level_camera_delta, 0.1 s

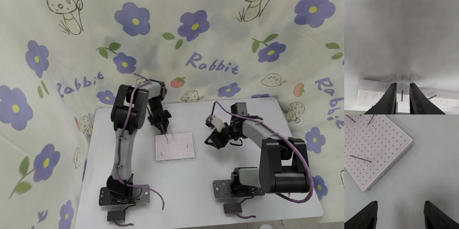R 159 825 370, -57 81 14, 60 29 74, 46. L -53 880 438, 21 88 -43, 90 0 43, 13. Camera 898, -1 86 52, 100 1 0

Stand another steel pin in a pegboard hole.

R500500500500500500501 L500502499500500500499
